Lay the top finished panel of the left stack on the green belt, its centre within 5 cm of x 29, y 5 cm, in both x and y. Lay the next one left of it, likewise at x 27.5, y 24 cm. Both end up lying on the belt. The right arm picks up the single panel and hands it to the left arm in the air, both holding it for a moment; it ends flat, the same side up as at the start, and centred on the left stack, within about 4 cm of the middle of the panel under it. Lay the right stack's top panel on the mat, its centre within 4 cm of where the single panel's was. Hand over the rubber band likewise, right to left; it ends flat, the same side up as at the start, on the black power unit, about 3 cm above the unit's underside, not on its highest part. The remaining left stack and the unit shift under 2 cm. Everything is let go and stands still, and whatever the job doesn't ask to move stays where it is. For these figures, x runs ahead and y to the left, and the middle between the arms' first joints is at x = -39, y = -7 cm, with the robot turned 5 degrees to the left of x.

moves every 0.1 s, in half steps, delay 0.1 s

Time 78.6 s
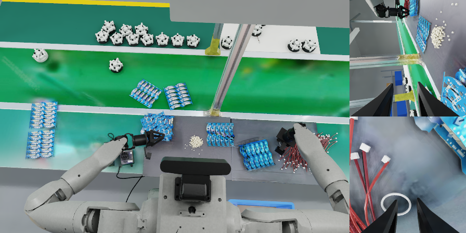C569 R651849352499600499419500558026e664747255 L486815348596518522483598496033e371766256

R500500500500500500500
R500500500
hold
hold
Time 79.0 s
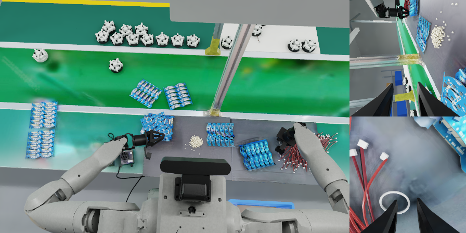C569 R651849352499600499419500558026e664748255 L486815348596518522483598496033e371766256

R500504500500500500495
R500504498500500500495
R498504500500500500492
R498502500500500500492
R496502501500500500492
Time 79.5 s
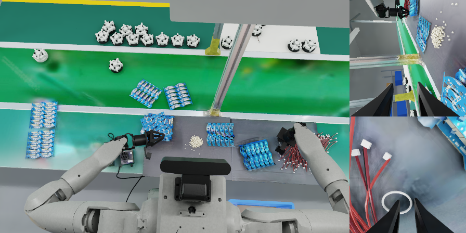C569 R652849352500600498419501558015e664747255 L486815348596518522483598496033e371766256

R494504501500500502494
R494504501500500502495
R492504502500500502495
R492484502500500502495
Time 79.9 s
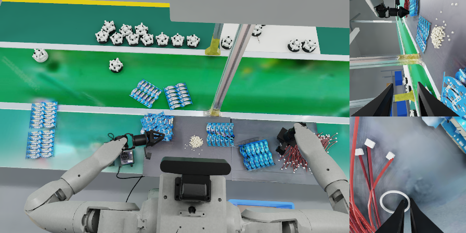C569 R652849351500600498419501558008e665747255 L486815348596518522483598496033e371766256

R492464502500500502495
R498448500500498502495
R515440501501500496506
R519458503
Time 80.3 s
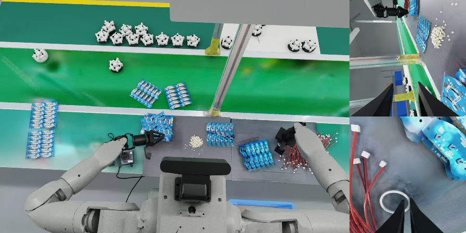C569 R649843351497600498419499558008e666744254 L486815348596518522483598496033e371766256

R511480503
R504496501
hold
R504498501
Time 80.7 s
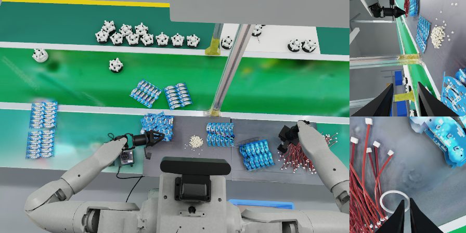C569 R651840352499600499419500558008e667741254 L486815348596518522483598496033e371766256

R504498501
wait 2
R462466495 L500500500502500500495
R421434491 L500500500500500500495
R387428495501500504500
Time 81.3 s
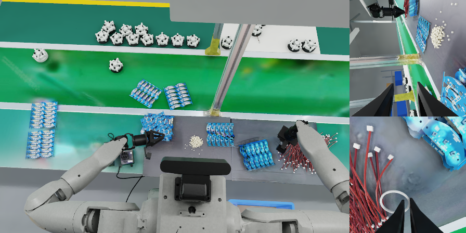C569 R642835350498600497419500559008e667740254 L486815348596518522482598496028e371766256

R393438502502506500500
R385460510501512498500
R366476515500514500500
R355484521501516504500
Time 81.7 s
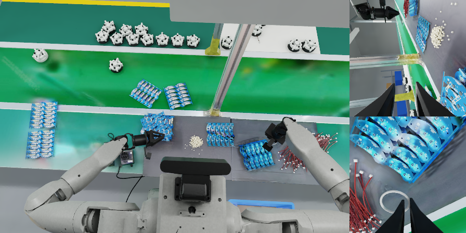C569 R619825351502600497426503567008e664746258 L486815348596518522483598496028e371766256

R355486521501516504500
R359484521500516502500
R359482522502516501500
R357482523502518501500
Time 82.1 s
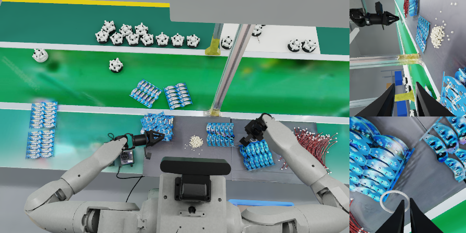C569 R596823353502600496434504575008e656760266 L486815348596518522483598496028e371766256

R357482523500518502500
R355480523500516502500e434550582 L510502508501478498500
R352478524502518501500e432534593 L522502513503456495500
R351474529502520500500e426528601 L531506501501446494500
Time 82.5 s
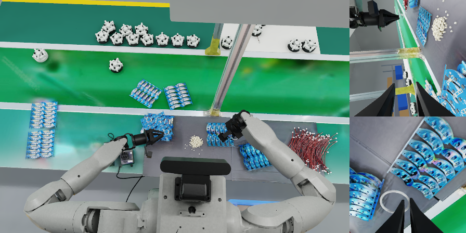C569 R571822354502600494444506582008e642772279 L485814354591516539484599497028e373768253

R351470537504520499500e416526603 L541512490498448492500
R350474541504516501500 L536508497498448492500
R357480539502516501500 L533504502500446492500e553560450
R359488539500516500500e416486609 L532498506502446493500
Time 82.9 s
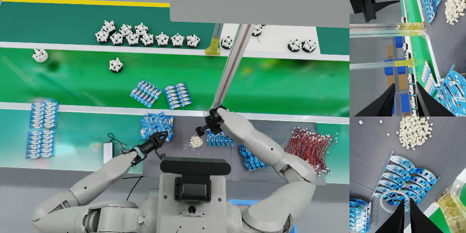C569 R545819360502600494456506589008e628775297 L491816354570513571490599492028e380777243

R362488540500516500500e415472614 L533498508502446493500
R358482552500518500500e404470610 L534502504500454492500
R404482544502512500500e434470582 L527502500499468494500
R394482539502510501500e424474575 L525500502501468494500
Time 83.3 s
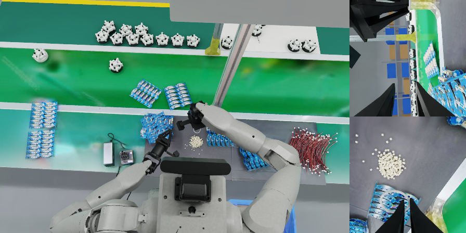C569 R522819366502600492464508593008e614773312 L497816356545510589496599491028e393788236

R435490522502506500500 L514498505501474498500
R425494529502510500500 L520500507501464496500
R398496527498514500500e414476558 L525502508501452494500
R421500522498510499500e433476547 L524506504499464494500e603550466
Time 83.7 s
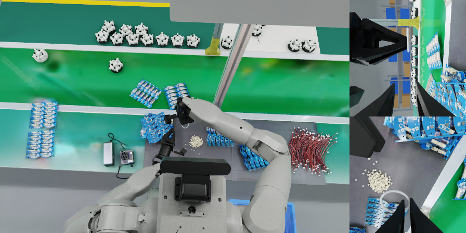C569 R508820370502600491473509596007e603770322 L497815358523507597499600493028e405796232

R456484513 L524502498499482494500e569530473
R493484512 L511502495499494496500
R511500510 L494504499
R509502504 L492504502
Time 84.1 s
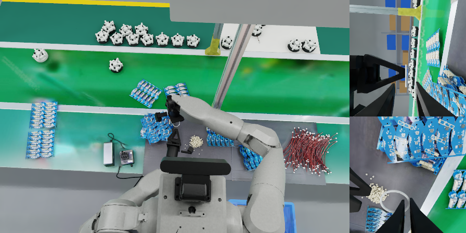C569 R501817371502600491472509596007e596768327 L502815358516508598503600492028e415801229

L498504499
hold
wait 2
L500504508
L500504518
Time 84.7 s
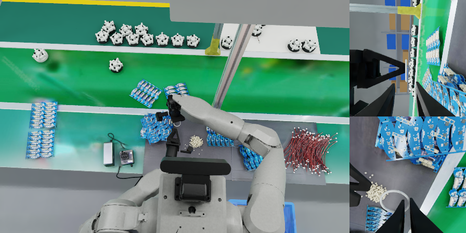C569 R502817371502600491473509596007e596768326 L501816358515508598502600492028e415801229

L501502522
L503498520e532512488
L503494520e539512482
L510496514
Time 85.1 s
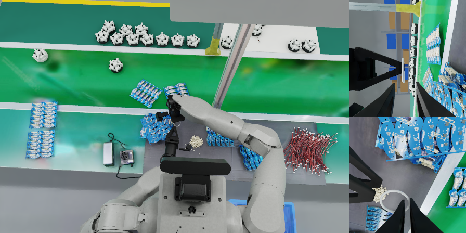C569 R502817371502600491473509596007e596768326 L498815363513506599501600494028e417802229

L517508504
L509504510
L506500509e519506495
L505498505e518506491
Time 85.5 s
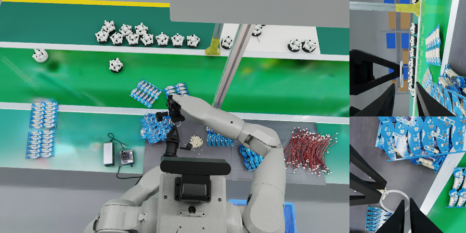C569 R502817371502600491473509596007e596768326 L500818363515508599501600492028e421803228

L505494503
L506500499
L508500498
L506500499
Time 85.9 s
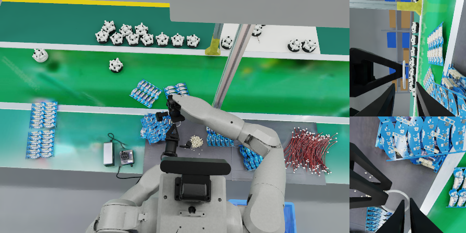C569 R502817371502600491473509596007e596768326 L500817364514507599502600492028e422804228

L504500499
hold
hold
L502498500500500500472
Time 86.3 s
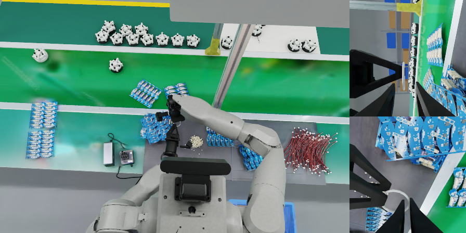C569 R502817371502600491473509596007e596768326 L500817364514508599502600492028e422804228

L500498500500500500472
L500500500500500500487
hold
hold
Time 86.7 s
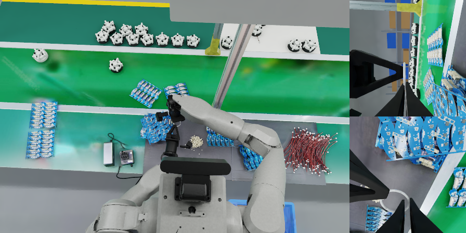C569 R502817371502600491473509596007e596768326 L500817364514507599502600492002e423804228

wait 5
R498500500500500500514
R498500500500500500514
R498500500500500500509
hold
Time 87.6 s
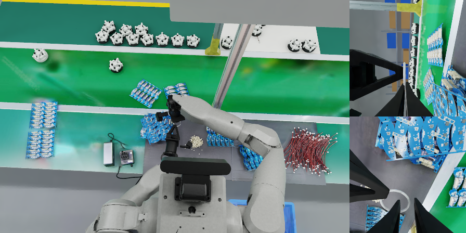C569 R502817371502600491473509596020e596767327 L500817364514507599502600492002e423804228

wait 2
R500478502
R501458504
R517452502502494501500
R537456501504488501500e552438520
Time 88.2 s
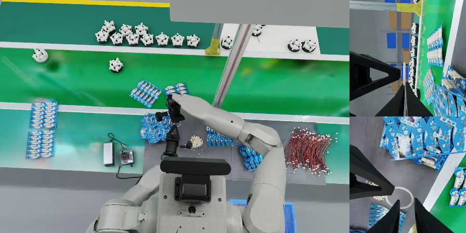C569 R502812371502600491471509595020e599764328 L500817364514507599502600492002e422803226

R569474489502482500500e581434509 L488494462e497488455
R592478490503478497500e592436498 L479488425e485474421
R600476488502478500500 L450498397494498501499
R593480485502478500500 L421512398490496502499
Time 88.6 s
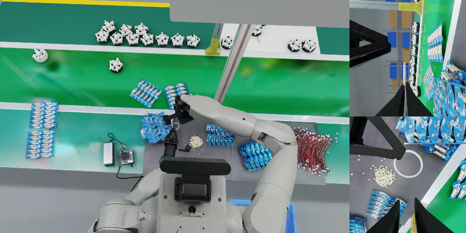C569 R516808367503600492457509590020e612755327 L498815353514508599503600491002e419799218

R589484478502478500500e584448475 L396518406491496504499
R589486476500478500500e584438475 L383516411493494506499e429414404
R560484493501486498500 L386518405491494504499e432404401
R526484512 L379520394489494505499e428390402
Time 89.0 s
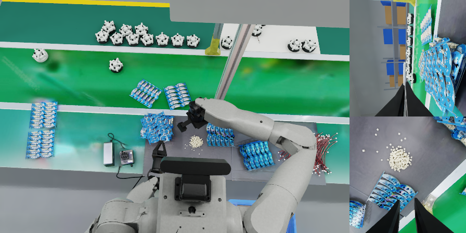C569 R532806362505599491444510583020e625747324 L479817340509512599501599488002e408787203

R498494507e503468514 L371520386489494505499e416372410
R494498499e502464516 L358522376487494505499e403352417
R499490504 L347522373487494505499e399338426
R497486513 L341520366487494505499e372320457
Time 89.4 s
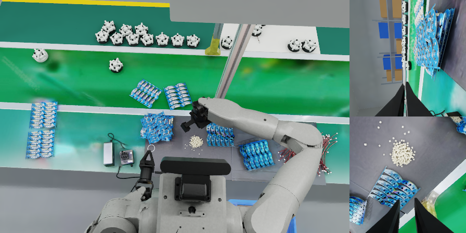C569 R532805363505600492444509582020e628743324 L463820327506517598500599483002e398772193

L345530374487494505499e331318532
R501506494e502474510 L347540383489496505499e312322590
R499504496e502472510 L358554407491498506499e339356600
R499492506 L361566429494498508499e372388591
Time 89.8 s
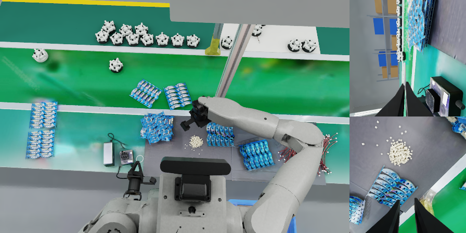C569 R532806362506599491444511582020e628741325 L450823314505520598503598480002e384757193

R498492507 L384560446494498508499e405414575
R501504498 L414546461496500507499e435440555
R501506496 L453524479498502507499e463466534
R501504498 L488506495
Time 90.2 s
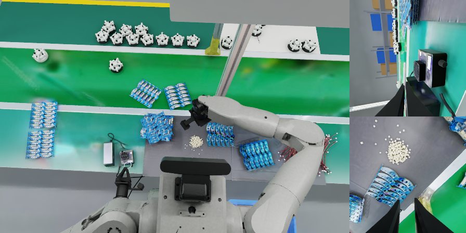C569 R531805363505600493444509582020e628739326 L434831308503523597499597477002e373747201

L504496501
L502496501
L500496502
L499496502
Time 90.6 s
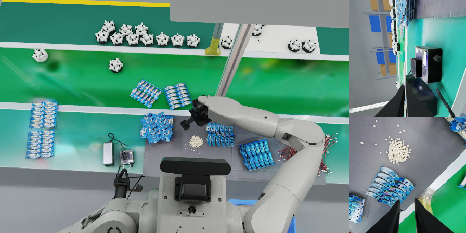C569 R531805363505600493444509582020e628739326 L435830308504523597499597477002e372747202

L500496502
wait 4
L498516507
L497532513
L495542520
L495536522e508532517
L498524515e499520521
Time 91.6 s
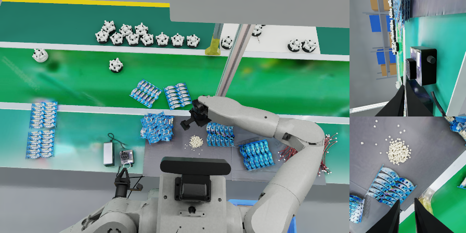C569 R531805363505600493444509582020e628739326 L435838310503523597499597477002e374751203

L498520515
L494516518
L494514516
L498510515
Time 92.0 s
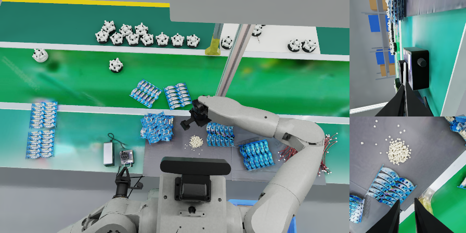C569 R531805363505600493444509582020e628739326 L434840312503522597498598478002e374753205

L499508513
L499508511e494504518
L499508511e493504520
L497506513
